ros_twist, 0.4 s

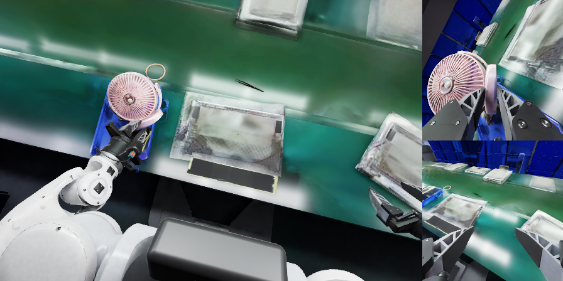R 260 -385 266, 71 34 -61, 42 -91 -2, 80. L 313 295 160, 88 -10 -47, -45 -50 -74, 20. Camera 97 13 808, 33 8 -94, 24 -97 0

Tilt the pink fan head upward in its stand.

right_twist: {linear: {x: 0.068, y: 0.222, z: -0.029}, angular: {x: 0.29, y: 0.24, z: 0.38}}
right_gripper: {position: 0.080}
left_twist: {linear: {x: 0.035, y: -0.251, z: -0.031}, angular: {x: 0.24, y: -0.53, z: -0.93}}
left_gripper: {position: 0.000}
